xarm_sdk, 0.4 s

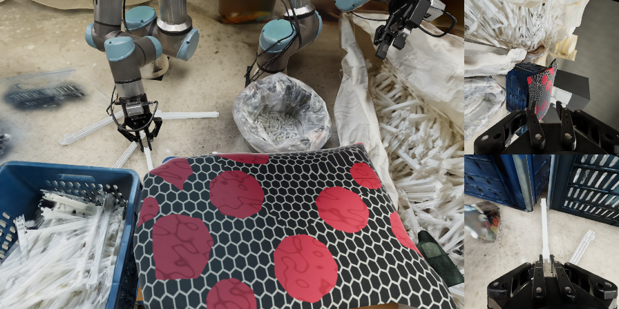R 414 -136 45, 43 18 -89, 39 -92 0, 18. L 318 462 423, 89 -29 -36, 42 22 88, 49. Camera 924 147 842, -55 -1 -84, -11 99 6
right.set_servo_cartesian([414.2, -136.0, 44.6, -179.9, -27.7, 23.1])
right.set_gripper_position(177)
left.set_servo_cartesian([317.9, 461.8, 423.2, 112.2, 18.5, 79.6])
left.set_gripper_position(474)

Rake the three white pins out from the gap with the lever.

right.set_servo_cartesian([375.7, -103.4, 52.0, -179.8, -27.6, 12.1])
right.set_gripper_position(0)
left.set_servo_cartesian([317.9, 461.7, 423.1, 112.2, 18.5, 79.6])
left.set_gripper_position(472)
